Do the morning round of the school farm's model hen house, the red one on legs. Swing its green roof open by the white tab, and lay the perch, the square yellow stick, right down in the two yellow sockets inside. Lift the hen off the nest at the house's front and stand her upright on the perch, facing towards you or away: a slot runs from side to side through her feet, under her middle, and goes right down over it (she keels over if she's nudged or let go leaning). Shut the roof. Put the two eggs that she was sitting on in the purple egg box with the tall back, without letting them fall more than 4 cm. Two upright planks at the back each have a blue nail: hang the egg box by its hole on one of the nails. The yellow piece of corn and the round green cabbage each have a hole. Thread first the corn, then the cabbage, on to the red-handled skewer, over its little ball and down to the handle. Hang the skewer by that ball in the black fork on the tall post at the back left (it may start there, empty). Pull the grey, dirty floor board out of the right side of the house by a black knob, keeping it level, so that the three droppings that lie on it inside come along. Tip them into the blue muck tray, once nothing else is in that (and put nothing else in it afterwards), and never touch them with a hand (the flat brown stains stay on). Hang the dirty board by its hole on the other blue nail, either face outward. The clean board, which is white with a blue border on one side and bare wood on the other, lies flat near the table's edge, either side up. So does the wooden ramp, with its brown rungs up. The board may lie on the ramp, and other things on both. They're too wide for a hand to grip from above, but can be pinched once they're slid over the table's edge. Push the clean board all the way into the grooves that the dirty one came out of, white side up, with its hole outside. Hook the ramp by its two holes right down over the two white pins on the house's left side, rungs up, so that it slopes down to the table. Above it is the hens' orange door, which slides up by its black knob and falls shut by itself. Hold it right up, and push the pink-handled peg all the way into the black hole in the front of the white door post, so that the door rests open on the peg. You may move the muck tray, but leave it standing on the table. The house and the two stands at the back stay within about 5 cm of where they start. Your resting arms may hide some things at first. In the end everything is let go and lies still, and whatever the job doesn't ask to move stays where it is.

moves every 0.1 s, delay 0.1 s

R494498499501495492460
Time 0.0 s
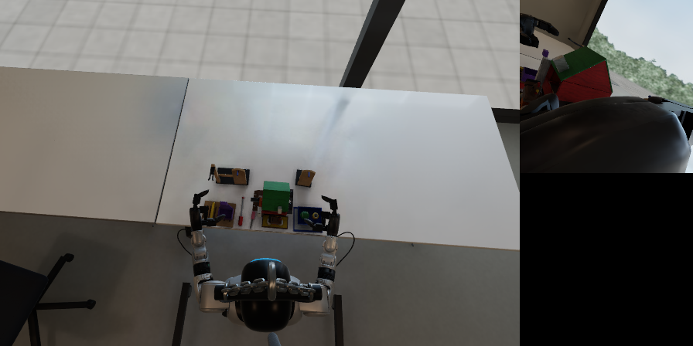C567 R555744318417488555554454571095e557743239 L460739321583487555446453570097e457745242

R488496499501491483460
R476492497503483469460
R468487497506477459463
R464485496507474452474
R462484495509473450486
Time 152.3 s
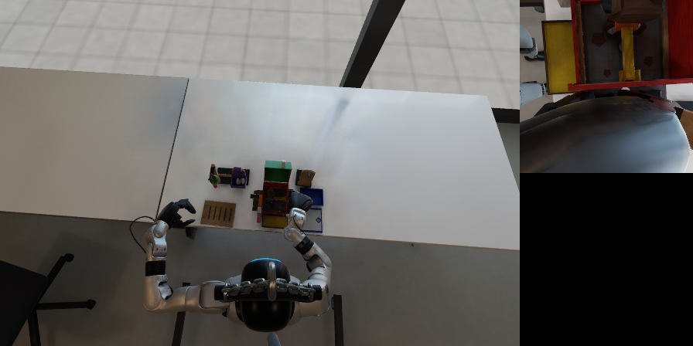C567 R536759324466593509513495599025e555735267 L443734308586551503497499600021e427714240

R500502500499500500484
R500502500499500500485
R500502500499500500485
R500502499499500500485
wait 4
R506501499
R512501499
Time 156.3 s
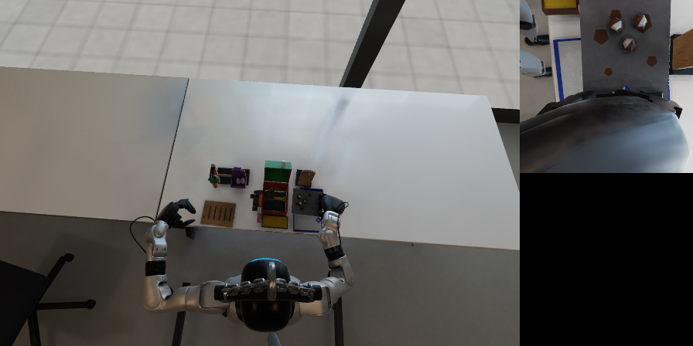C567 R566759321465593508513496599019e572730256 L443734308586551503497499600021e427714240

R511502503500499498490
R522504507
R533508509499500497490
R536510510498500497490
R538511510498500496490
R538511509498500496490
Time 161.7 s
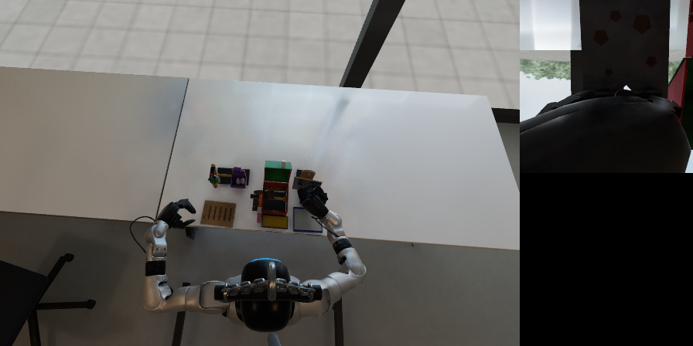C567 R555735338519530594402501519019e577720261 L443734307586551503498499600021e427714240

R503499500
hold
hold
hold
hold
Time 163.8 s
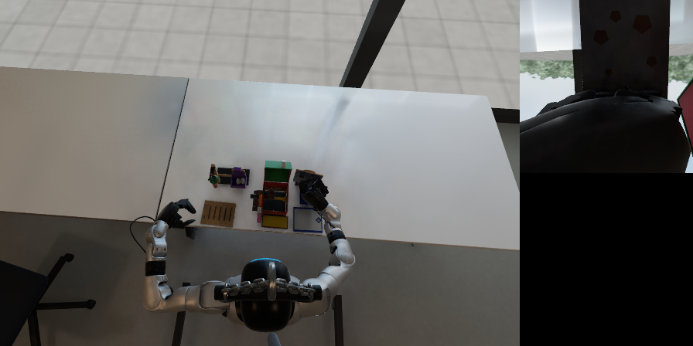C567 R557737346521528594403497522019e570722269 L443734307586551503498499600021e427714240

hold
hold
hold
hold
hold
R499500501500500500515
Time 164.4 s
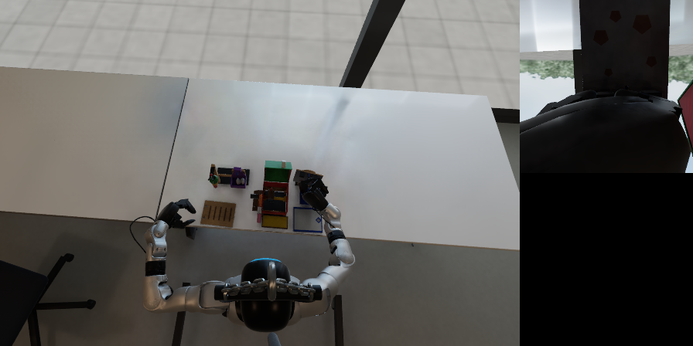C567 R557737346521528594403497522019e570722269 L443734307586551503498499600021e427714240

R500500501500500500515
R500500500500500500511
R500501500500500500508
R500501500500500500506
R500501500500500500506
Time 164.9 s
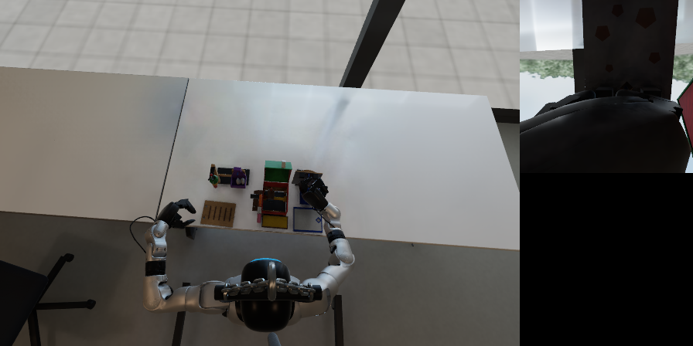C567 R557737346521527594403497522023e570722269 L443734307586551502498499600021e427714240

R500501500500500500505
R500501500500500500505
R501503489500500500505
R502506478500500500505
R499507473498500502512
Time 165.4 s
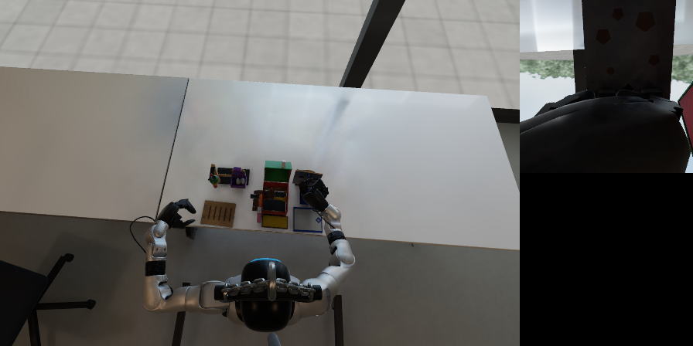C567 R558738344521528594403497523024e571723267 L443734307586551502498499600021e427714240

R496506475496500504512
R498512482486504511510
R500519486477507517508
R501530486464511522507
R500536483455513525506
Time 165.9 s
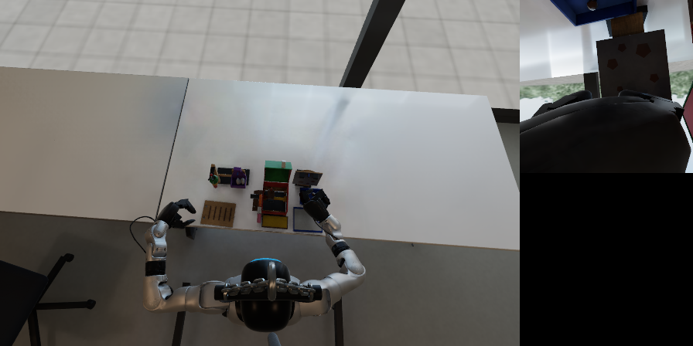C567 R559744335523548584406489532031e577721260 L443734307586551502498499600021e427714240

R496540479449514524505
R493543477447514523505
R491540477450514520505
R492539478453514518505
R495533480461514516500
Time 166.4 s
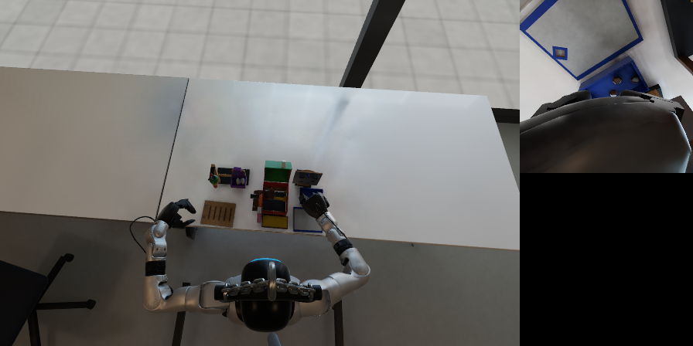C567 R558761328510596525421493561032e578717261 L443734307586551502498499600021e427714240

R498528483468513514500
R500520488478511510500
R500513493485508508500
R500506496492504504500
R500502498497502502500
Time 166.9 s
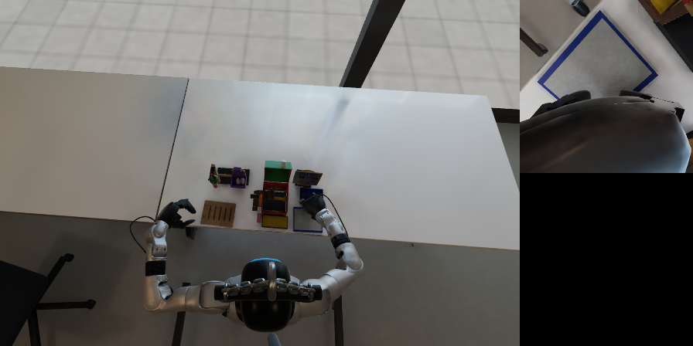C567 R557772322493599486433506574032e575720265 L443734307586551502498499600021e427714240

hold
hold
hold
hold
hold
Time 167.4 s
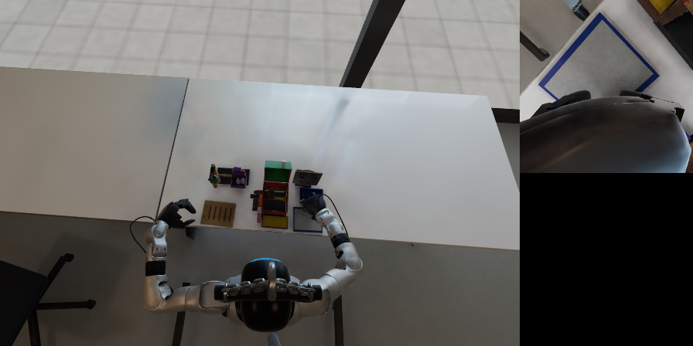C567 R557772322492599485434506574032e575720265 L443734307586551502498499600021e427714240

hold
hold
R500505500
R500509500
R502511500
R502510500
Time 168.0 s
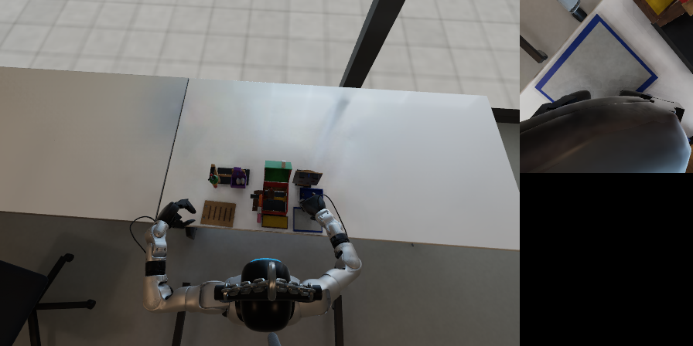C567 R556774322490598485434505575032e574721265 L443734307586551502498499600021e427714240

R502510500
R501510500
R501509500
R501506500
R501504500
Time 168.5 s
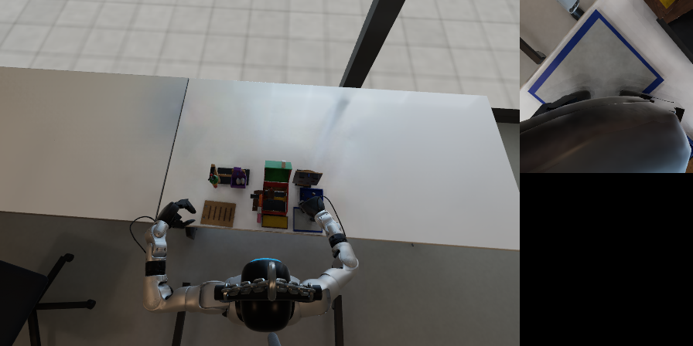C567 R556778322490598485434505575032e572722266 L443734307586551502498499600021e427714240

R501503500
R501502500
R501503499
R501503499
R501502499
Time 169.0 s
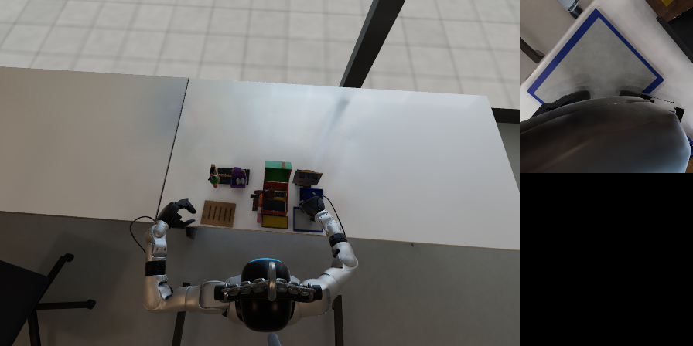C567 R556778322490598486434504575032e572722266 L443734307586551502498499600021e427714240

R500502499
R500502499
R501502499
R498503494
R495503490
R493503485
R492503482
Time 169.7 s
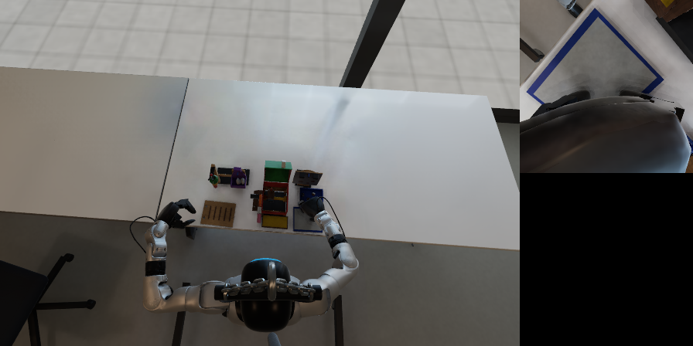C567 R556778322491599487435504576032e573723265 L443734307586551502498499600021e427714240

R490503481
R490504481
R492503485
R493504486
R494504486
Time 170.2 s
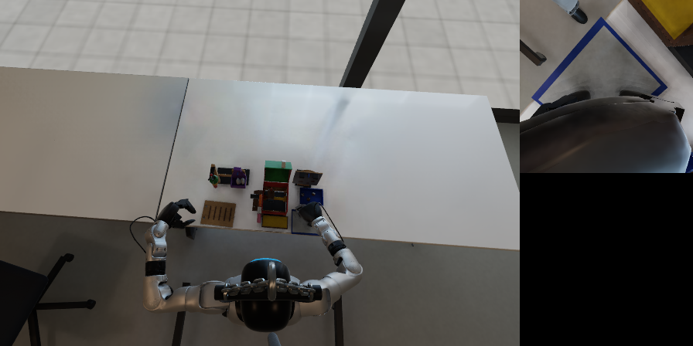C567 R553778317491599487435504576032e575723261 L443734307586551502498499600021e427714240

R494504486
R495504488497499500500
R495504488497499500500
R495504487
R495504486
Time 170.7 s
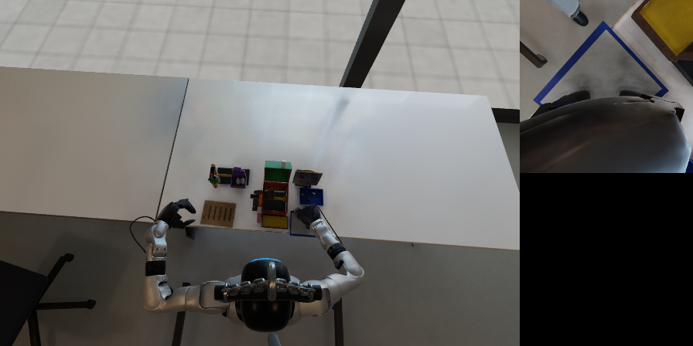C567 R551778314491599487435504576032e576723259 L443734307586551502498499600021e427714240

R496504487
R497504490
R498504492
R499504493
R499504494
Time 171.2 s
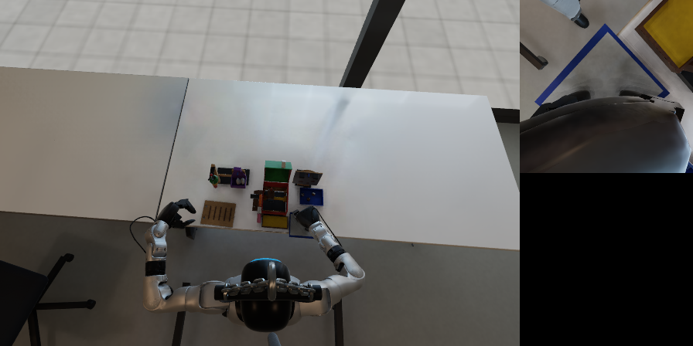C567 R550778312491599487435504576032e577723257 L443734307586551502498499600021e427714240

R499504494
R499504494
R499504494
R499503494
R499503495
R499503495
R499503496
R499503496
R498503493
R497504490
R497504490
R497504489
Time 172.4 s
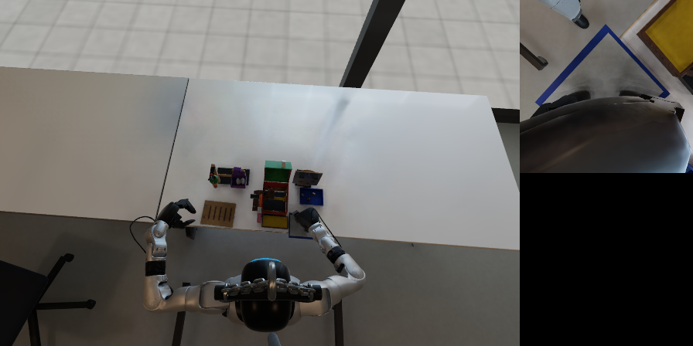C567 R550778311491599487434504575033e577724257 L443734307586551502498499600021e427714240

R497504488
R497504489
R498504492
R499504493
R500504494
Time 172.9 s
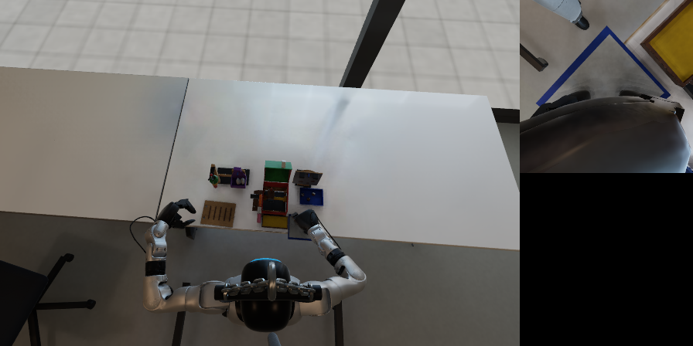C567 R549778309491599488434503575033e577724255 L443734307586551502498499600021e427714240

R500504494
R500504494
R500504494
R500504494
R500504495
R500496497499500500500
R500487499
R500482500500502502490
R500477505502506504490
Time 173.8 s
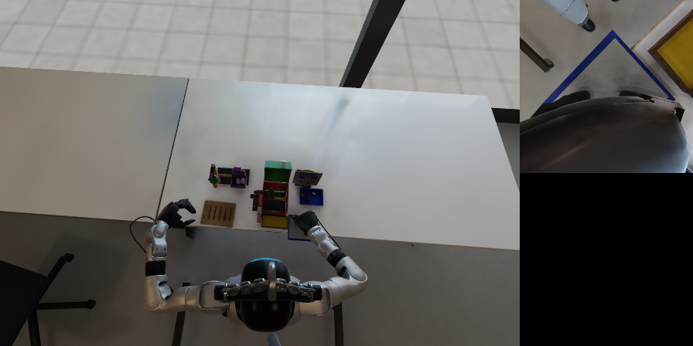C567 R549777307492598484433507574032e578723254 L443734307586551502498499600021e427714240

R503481498501516511494
R505485491499524516500
R508486484497535523500
R509484482496542527500
R511485479494545530500
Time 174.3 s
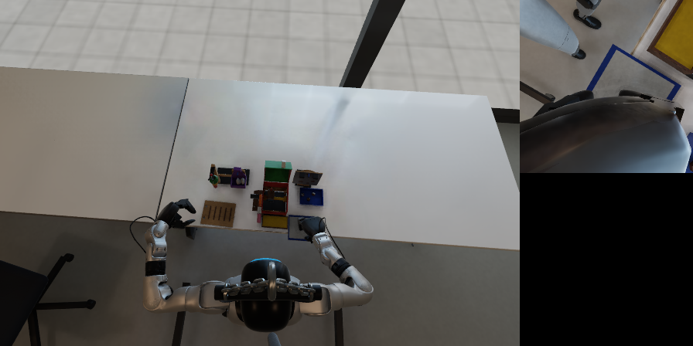C567 R551773299467593485461501592028e581722245 L443734307586551502498499600021e427714240

R511486480493546531500
R510490480491544532500
R511493479489543532500
R512498479486541532500
R511502480484539533500
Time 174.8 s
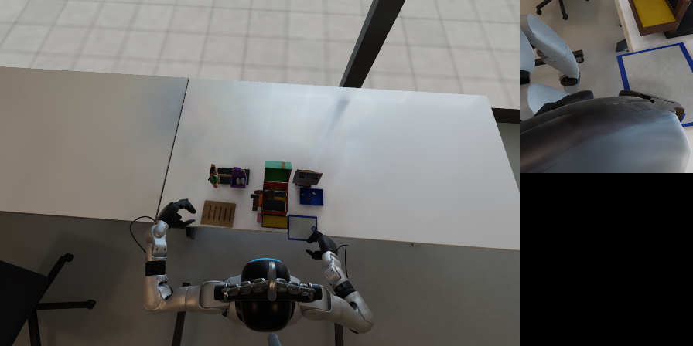C567 R554773285427568506521513597028e579723228 L443734307586551502498499600021e427714240

R510507483480536534500
R511512484476534535500
R508514489473532536500
R506516492472531538500
R503515500471530539500
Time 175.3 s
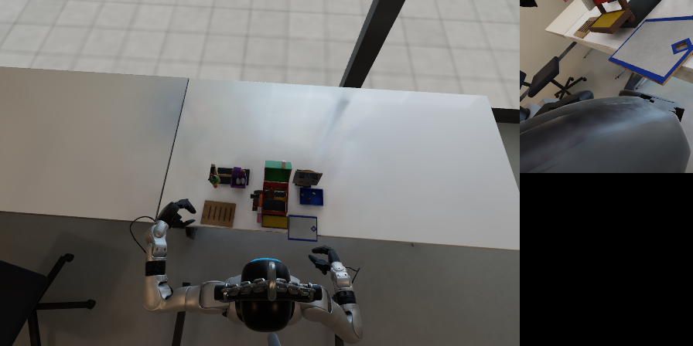C567 R556777277413527540548563561028e572729221 L443734307586551502498499600021e427714240

R501515504471531539500
R499511511474530537500
R497509513476530535500
R497505515481526529500
R498503514485523524500
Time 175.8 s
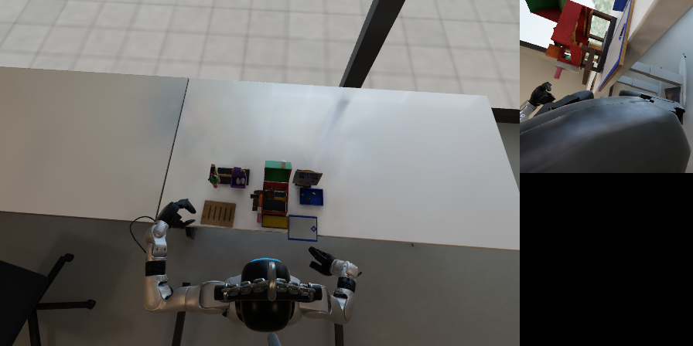C567 R555781283431500572518597517028e569736232 L443734307586551502498499600021e427714240

R499502510490517517500
R499501508493512513500
R499500504496506507500e502498503
R499500501498503504500e504497500
R498500499
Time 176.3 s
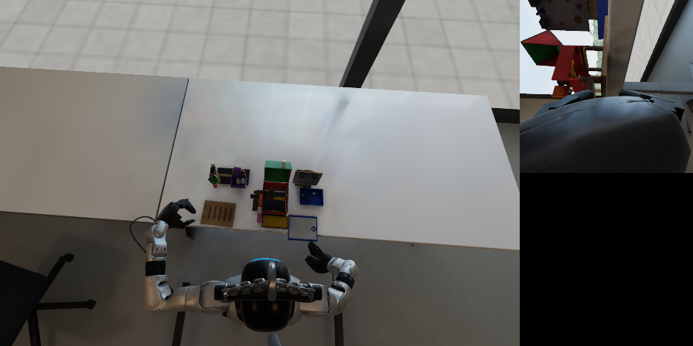C567 R555782288448496585499600504028e566739238 L443734307586551502498499600021e427714240

R498500499
hold
hold
hold
hold
